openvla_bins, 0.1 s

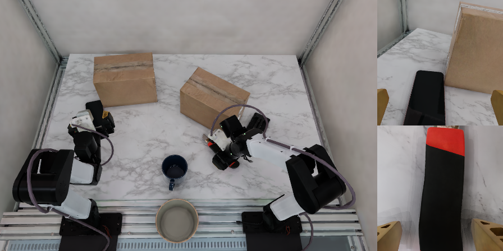R 137 119 1030, -21 31 93, 69 -63 36, 63. L -355 -30 984, -22 -77 60, 96 -26 2, 93. Camera 973, 3 -49 -87

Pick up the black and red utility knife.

128 130 131 128 128 128 170 128 128 128 128 128 128 255
